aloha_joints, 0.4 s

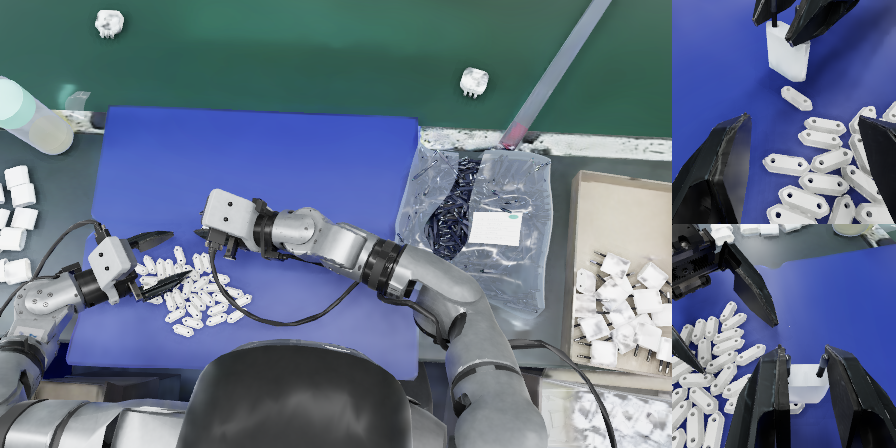R joints -59 -4 65 22 41 16 13, 245 194 69, 12 91 -41, 99 -15 -3, 21. L joints -2 81 -50 25 -69 -48 -51, 201 237 44, 49 -76 -42, -83 -55 3, 59. Camera 105 -4 725, 22 1 -97, 6 -100 0
[-0.033, 1.410, -0.878, 0.444, -1.201, -0.836, -0.896, 0.74, -1.030, -0.070, 1.130, 0.388, 0.718, 0.280, 0.228, 0.26]

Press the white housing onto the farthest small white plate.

[-0.035, 1.418, -0.872, 0.453, -1.210, -0.837, -0.891, 0.74, -1.032, -0.060, 1.140, 0.398, 0.704, 0.268, 0.235, 0.13]
